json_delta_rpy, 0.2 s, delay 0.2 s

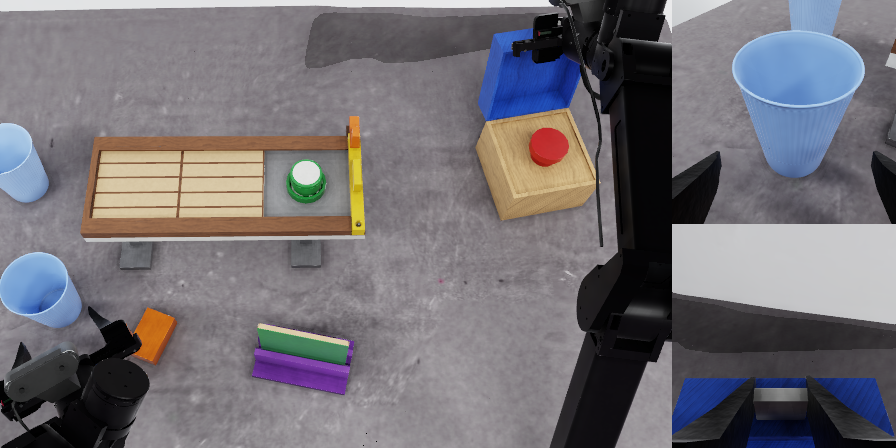R 610 -372 230, 80 12 -59, 15 -99 1, 30. L 251 294 79, 82 44 -38, 47 -88 0, 87. Camera -13 -14 928, 43 -6 -90, -6 -100 4

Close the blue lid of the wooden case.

{"right": {"position": {"x": -36.7, "y": -6.4, "z": -6.5}, "rotation": {"roll": 0.3, "pitch": -3.1, "yaw": 0.1}, "grip": 0.31}, "left": {"grip": 1.00}}
